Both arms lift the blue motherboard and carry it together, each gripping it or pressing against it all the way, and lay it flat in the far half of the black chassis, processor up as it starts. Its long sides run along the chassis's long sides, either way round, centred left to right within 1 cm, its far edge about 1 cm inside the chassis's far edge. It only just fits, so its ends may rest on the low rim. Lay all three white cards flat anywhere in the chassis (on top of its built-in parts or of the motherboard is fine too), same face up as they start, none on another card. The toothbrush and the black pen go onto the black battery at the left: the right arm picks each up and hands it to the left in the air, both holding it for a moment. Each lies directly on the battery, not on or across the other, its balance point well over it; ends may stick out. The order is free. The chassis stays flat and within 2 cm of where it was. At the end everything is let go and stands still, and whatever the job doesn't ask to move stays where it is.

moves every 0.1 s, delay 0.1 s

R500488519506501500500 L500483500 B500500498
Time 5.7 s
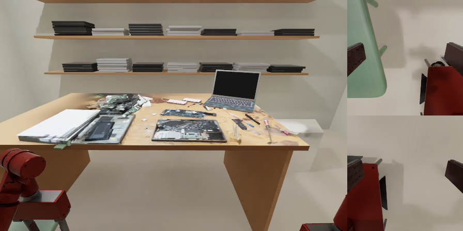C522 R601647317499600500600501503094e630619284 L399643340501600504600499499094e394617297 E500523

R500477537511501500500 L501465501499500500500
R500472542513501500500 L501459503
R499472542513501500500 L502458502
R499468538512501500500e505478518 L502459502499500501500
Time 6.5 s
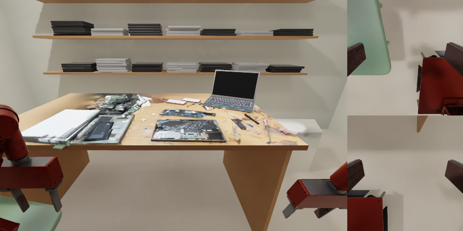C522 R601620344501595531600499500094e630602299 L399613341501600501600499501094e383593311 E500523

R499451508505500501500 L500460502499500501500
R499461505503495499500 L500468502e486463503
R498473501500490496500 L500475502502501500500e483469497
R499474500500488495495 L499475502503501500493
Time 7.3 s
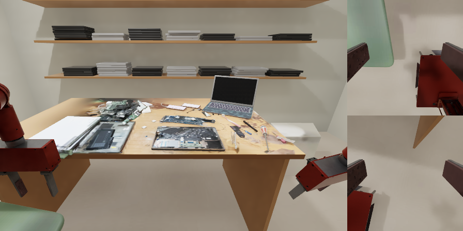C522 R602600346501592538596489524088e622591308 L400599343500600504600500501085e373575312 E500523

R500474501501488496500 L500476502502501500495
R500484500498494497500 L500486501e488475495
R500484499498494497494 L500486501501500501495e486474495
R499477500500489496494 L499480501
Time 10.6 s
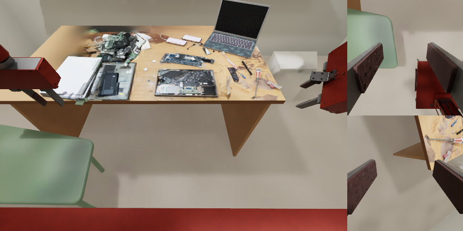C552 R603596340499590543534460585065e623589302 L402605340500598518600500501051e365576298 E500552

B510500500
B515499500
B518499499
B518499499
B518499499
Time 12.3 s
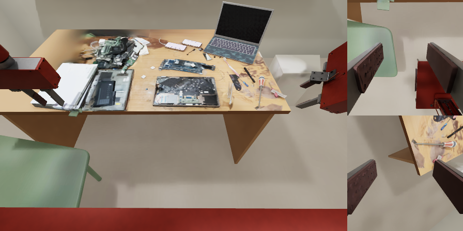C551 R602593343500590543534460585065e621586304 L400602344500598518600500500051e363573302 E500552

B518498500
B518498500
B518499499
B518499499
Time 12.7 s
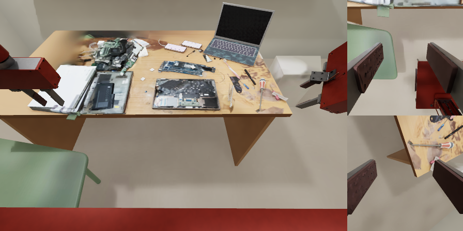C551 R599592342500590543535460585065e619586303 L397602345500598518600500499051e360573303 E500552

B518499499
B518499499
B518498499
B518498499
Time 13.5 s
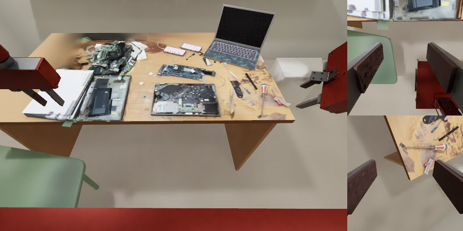C551 R600593345499590543533460585065e621586306 L399603344500598518600500501051e362573302 E500552

B518499499
B518499499
B518498499
B518498499
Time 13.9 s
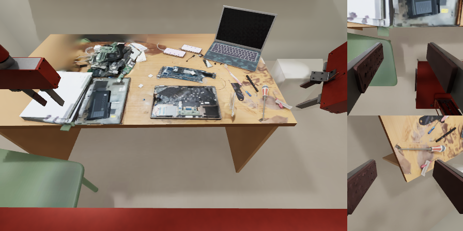C552 R600592345499590543533460585065e620586306 L398602344500598518600500501051e361573302 E500552

B518498499
B518499499
B518499500
B518499500
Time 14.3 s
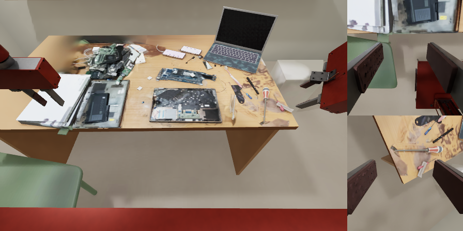C551 R600594344500590543535460585065e620587305 L399603347500598518600500499051e361574305 E500552

B518499499
B518498499
B518498499
B518498499
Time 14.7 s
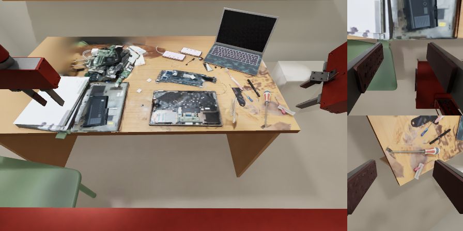C552 R602591343500590543534460585065e622585304 L401601346500598518600500500051e363572304 E500552

B518499499
B518499499
B518499499
B518499500
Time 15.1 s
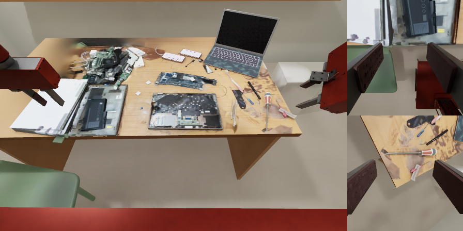C551 R601592343499590543534460585065e622586304 L400602343500598518600500501051e363573301 E500552

B518498500
B518498499
B518498499
B518499499
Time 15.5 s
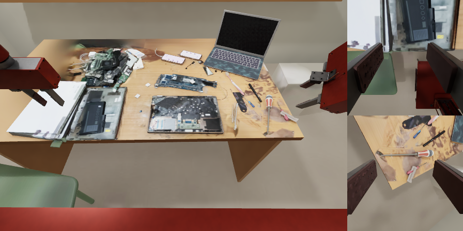C552 R599595344500590543534460585065e619588305 L398604344500598518600500501051e361575302 E500552

B518499499
B518499499
B518499499
B518498499
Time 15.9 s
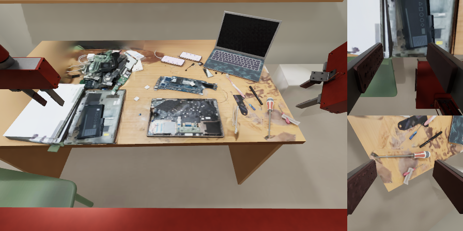C551 R604593339501590543536460584065e623586299 L402603344500598518600500498051e364573303 E500552

B518498500
B518498500
B518499499
B518499499
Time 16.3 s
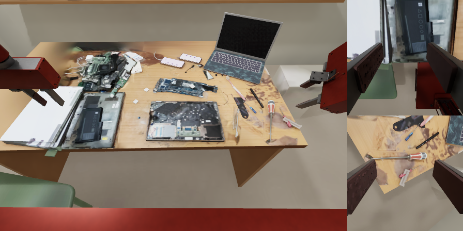C551 R599597345500590543534460585065e619590306 L398606346500598518600500500051e361577304 E500552

B518499499
B518498499
B518498499
B518498499
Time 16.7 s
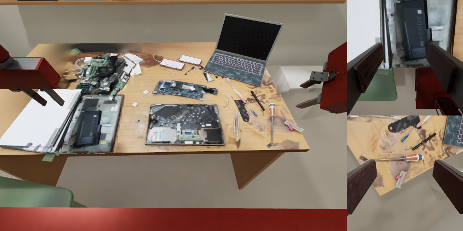C551 R605591350500590543534460585065e625584311 L403600351500598518600500500051e366571309 E500552

B518499499
B518499499
B518499500
B518499500
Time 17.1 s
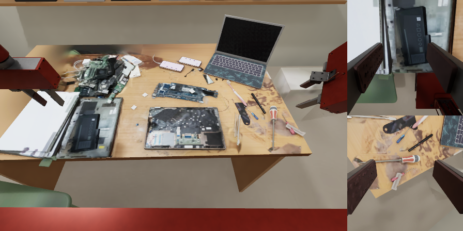C551 R604594350499590543533460585065e624588311 L402604349500598518600500502051e365574306 E500552

B518498499
B518498499
B518498499
B518499499
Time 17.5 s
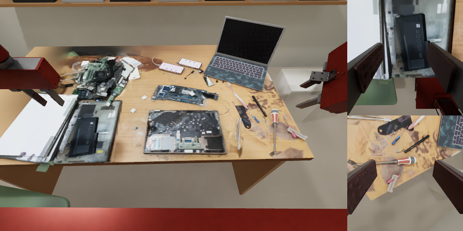C552 R603593346500590543534460585065e623587307 L402603348500598518600500500051e364573306 E500552

B518499499
B518499500
B518499499
B518498499
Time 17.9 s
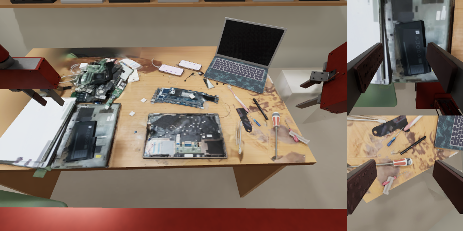C551 R601594343500590543534460585065e621587304 L399603344500598518600500500051e362574302 E500552

B518498499
B518498499
B518499499
B518499500
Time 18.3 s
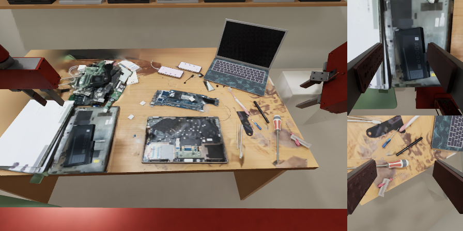C551 R601592346499590543534460585065e622585307 L400601346500598518600500501051e363572304 E500552

B518499500
B518499499
B518498499
B518498499
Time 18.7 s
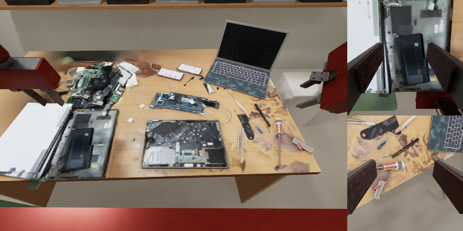C551 R600592345500590543534460585065e620585306 L398601347500598518600500500051e361572305 E500552

B518498499
B518499499
B518499499
B518499499
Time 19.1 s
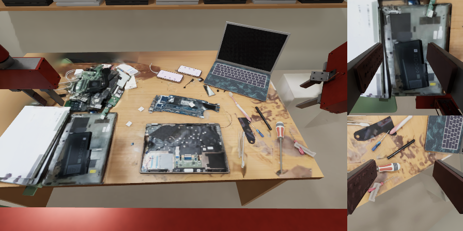C551 R601593346499590543534460585065e622586306 L400603346500598518600500501051e363573303 E500552

B518499499
B518498500
B518498500
B518498499
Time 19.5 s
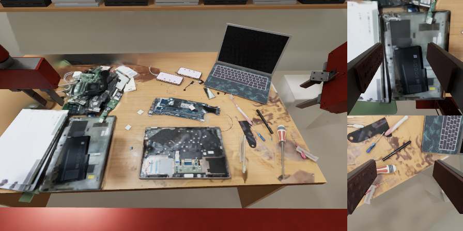C551 R602592343500590543535460585065e621585304 L400601346500598518600500500051e363572304 E500552

B518499499
B518499499
B518499499
B519499499
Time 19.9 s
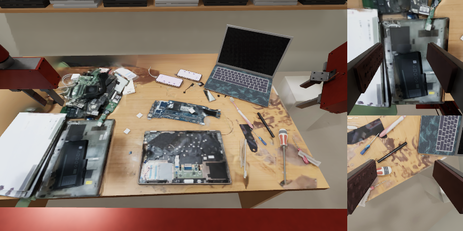C551 R595590346500590543534460585065e615583307 L393599347500598518600500501051e356570305 E500552

B514499500
B509499500
hold
hold
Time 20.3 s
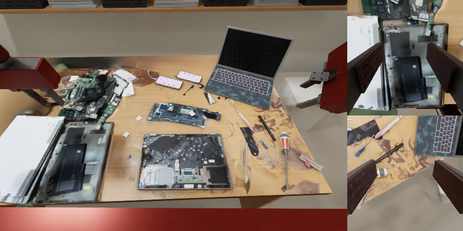C551 R598592341500590543534460585065e618585301 L396602342500598518600500500051e359572300 E500552

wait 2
L503500501499500499500e501500501
L512503506498501497500e506500503
L523508511498503495500e511502506
L534511516497504493500e517502509
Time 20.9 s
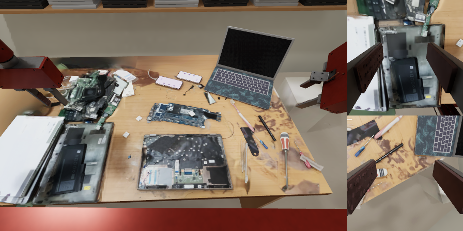C551 R598592341500590543534460585065e618585301 L400603343503599516600497499051e361573301 E500552

L544514520496505492500e523501512
L551516523496505491500e528501513
L556519524496505491500e532500514
L559521525496506491500e535499513
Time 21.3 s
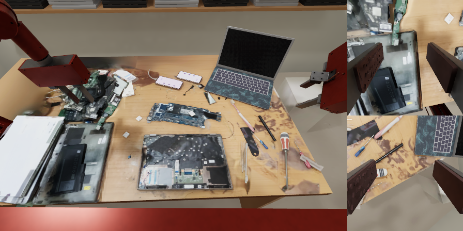C551 R598592341500590543534460585065e618585301 L420610352516598509598484493051e372573305 E500552

L560522525497505491500e538498512
L560523523498505493500e539497511
L558525521499505494500e540496509
L554525519500504495500e539495507
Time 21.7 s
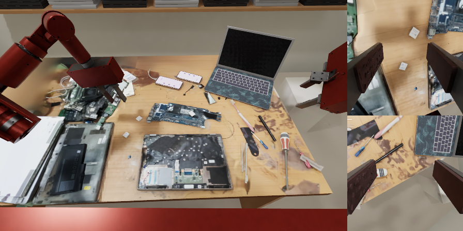C551 R598592341500590543534460585065e618585301 L445621363529596503595472486051e388573310 E500552

L548524517501504497500e538494505
L542522515502503498500e536494503
L536520512503503499500e531494501
L529518510503503500500e527494500
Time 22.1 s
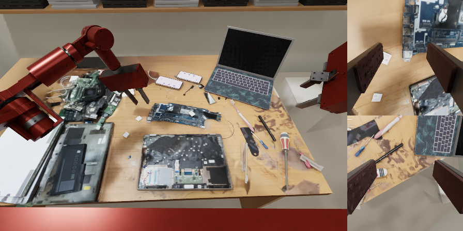C551 R598592341500590543534460585065e618585301 L465631370533594503593468480051e403571312 E500552

L522514508503502500500e523495499
L516509506e516497499
L508505503501501500500e510497499
L503501501e502499500
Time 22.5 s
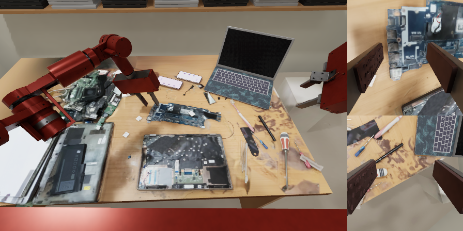C551 R598592341500590543534460585065e618585301 L473637373533594506592469477051e412569312 E500552

hold
hold
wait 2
R496500504500500501500e495500502
R486500515500500506500e485502503
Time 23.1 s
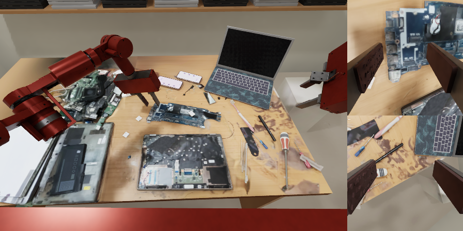C551 R598592341500590543534460585065e617586302 L474637374533594506592469476051e413569312 E500552

R474501529499500511500e473505505
R465507539498501515500e463507505
R458517544497501516500e454510503
R453530543494500514500e448510500
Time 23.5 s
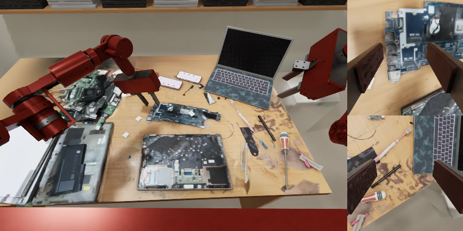C551 R586594355484590542542468585065e605588303 L474637374533594506592469476051e413569312 E500552

R448545537490499511500e444509496
R443559525488496508500e444508492
R439566511488493504500e447507488
R439566498489491501500e452505486
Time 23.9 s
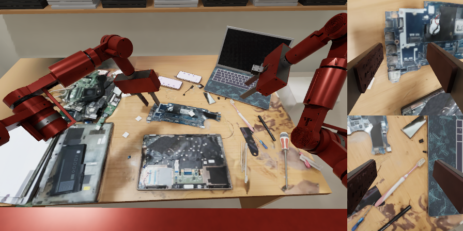C551 R564616369469591527542487590065e582592301 L474637374533594506592469476050e413569312 E500552

R444558489490490500500e460503486
R455544486493491499500e471501489
R472525489496494499500e483501492
R490509495e493500497
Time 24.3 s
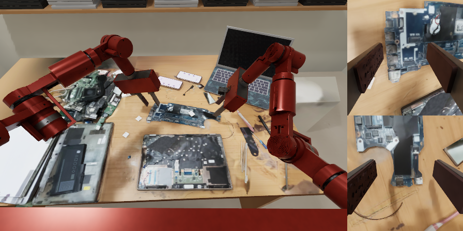C551 R542638365467594510529500596065e567593296 L474637374533594506592469476051e413569312 E500552

hold
hold
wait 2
R501503503 L500505496499500501500
R502507505 L500510493497500501500
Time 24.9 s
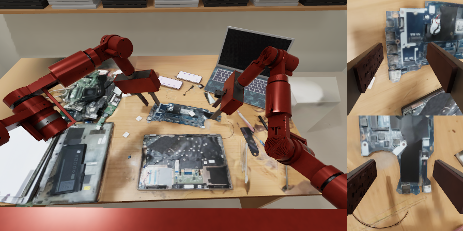C551 R541640365467594509528501596065e565593296 L474638374533594506592469476050e413569312 E500552

R502508505 L500511492496500501500
R502508505 L500511492496500501500
R502507504e511505501 L500508494
R501509502e511508499 L501509497
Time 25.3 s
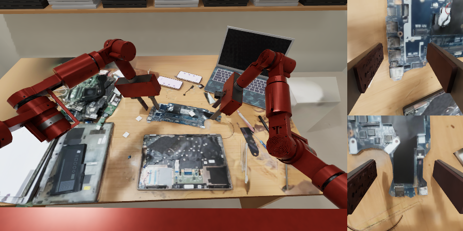C551 R541644367467594509528500596065e567593296 L474642371531595502593470477050e415569312 E500552

R501512500 L502512499
R501509500 L502510500e508501498
R500507500 L503508500e508500498
R500506500 L502508499
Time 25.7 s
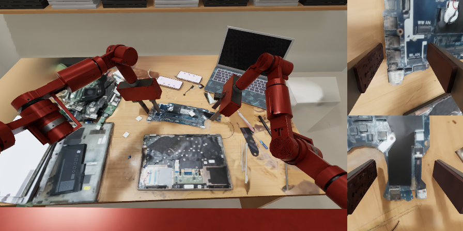C551 R542647368467594510528500596065e570595296 L474646370531595501593470477050e416571311 E500552

R500503500501500500460e505505499 L501504499
R500500500501500500460e505504499 Le505497500
R501500500500500500460 Le504497500
R501500500500500500460 Le504497500
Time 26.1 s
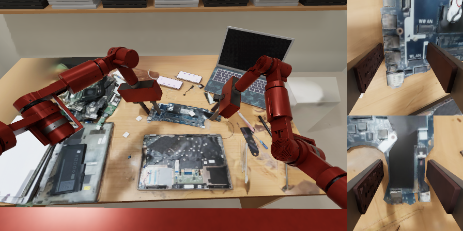C551 R541649367467594510528500596049e571597296 L475648370531595501593470478050e417571311 E500552

R500500500500500500460 Le504497500
R495499501 Le505497500
R491498501 Le505497500
R491498502 Le505497500
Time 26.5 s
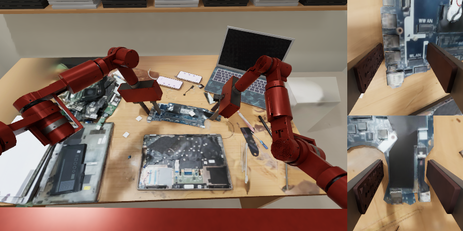C551 R541649368467594510528499596049e571596296 L475648370531595501593470477050e417571311 E500552

R492499501 Le505497500
R492499501 Le504497500
R494499501 Le504497500
R495499501 Le505497500
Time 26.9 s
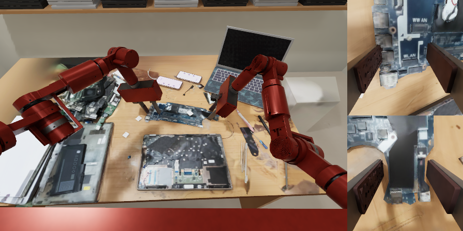C551 R539649368468594510528499596049e570595296 L474648370531595501593470478050e417571311 E500552

R495499501e505501502 Le505498500
R496488500e506498504 L501488500e502494501
R497478500 L502476500e500489502
R498485500 L502484500e502492501
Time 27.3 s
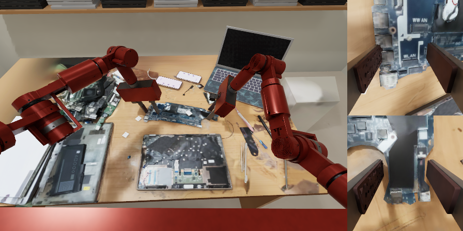C551 R538647368469594509529500596049e571595297 L473646370530596501593471478051e416571311 E500552

R498496500 L502495500
R498499500 L502499500e504497500
R498499500 L502499500e504497500
R498499500 L502499500
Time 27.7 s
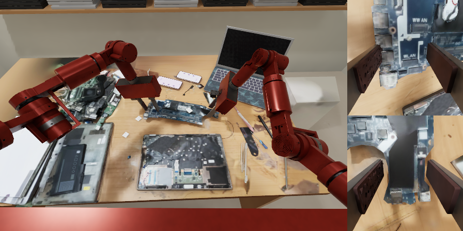C551 R538644368468594510529499596049e571594298 L473643370530596501593471477051e415570312 E500552

R498499500 L502499500
R498499499 L502499500
R498499500 L502499500
R498488487500498501490 L503489482499498500500
R498478473500496501490 L504477465498496500500
R498476468500495501490 L503475460498496499500
R497475469500496501490 L501476460498496499500
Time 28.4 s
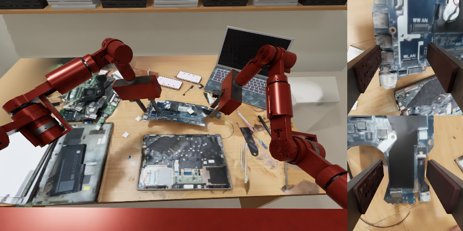C551 R538637361468594510525499597049e569596296 L474636361529596501594472482051e408575311 E500552

R496475469500496501490 L501476461499496500500e489518494
R497475469500495501490e503505498 L502476461499496500500e497517494
R497488478500497500490e508507498 L503490473499497499500
R498502488500498500490 L503502485
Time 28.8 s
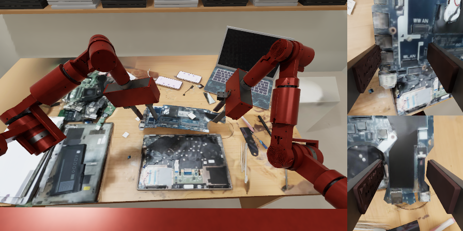C551 R538628349467594508520499598049e569599293 L474627345528596501595472488052e402581309 E500552

R497507490 L503506488499499499500
R497507490500499501490 L503506488
R498506490499498501490 L503506488499498499500
R498506490 L503506488e503516492
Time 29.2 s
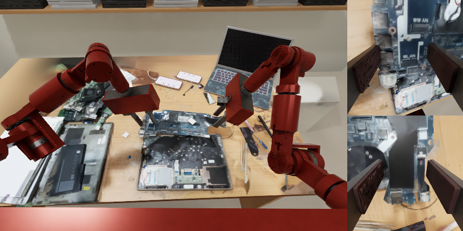C551 R538630345467594507517499598049e570603291 L474630339528596500595472490052e401586307 E500552

R497505491e508508496 L503505490e505516492
R497505491500498501490e510508496 L503505489500499499500
R498506491 L503505488500498499500
R498506490 L504506488
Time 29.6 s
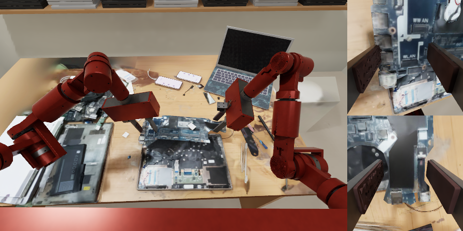C551 R538633341467594506516499599049e572606289 L474633334528596501596472492052e401592305 E500552

R498506490500498500490 L503506488499498499500
R497506490 L503506488
R497507490 L503505488e505515491
R498506492500499501490e509507496 L503504490500499499500e506514491
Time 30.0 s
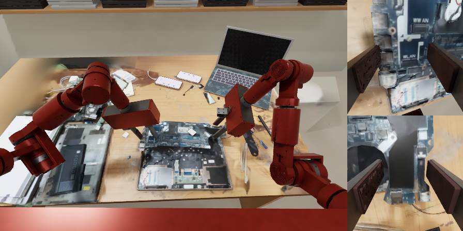C551 R538636337467594506514499599049e573609286 L474636329528596500596472494052e401596302 E500552

R498505492e511507497 L504505490499498499500
R498506491500498501490 L503505489
R498506490 L503506488499498499500
R498506490 L503506488e504514490
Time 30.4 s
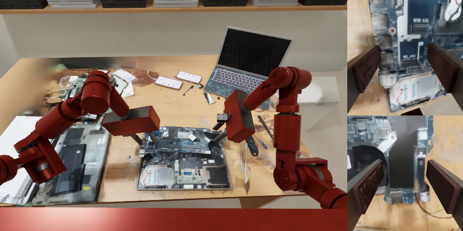C551 R538639333467594505512499599049e575613283 L474639324528596500596472496052e402601299 E500552

R497506490500498501490 L503506488e505515489
R497506490 L504506488500498499500
R498505491 L503504490
R498507495e508504497 L503506495
